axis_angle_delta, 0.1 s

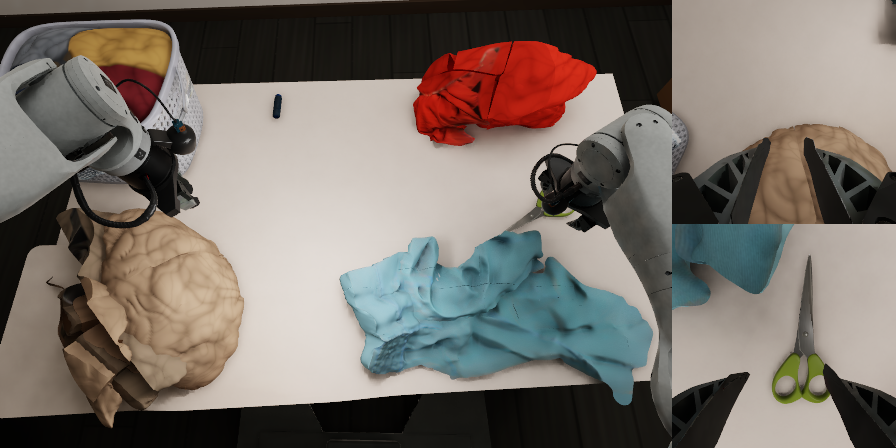R 507 -365 67, 10 -6 -99, 85 52 5, 66. L 470 278 216, 8 -15 -99, -87 -50 0, 32. Camera 153 0 845, 39 6 -92, 2 -100 -6

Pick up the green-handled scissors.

right position: 0.5 0.6 -0.5; rotation: 0.58 0.76 0.29 0.6; gripper: 6.6
left position: 0.0 0.0 0.0; gripper: 3.1
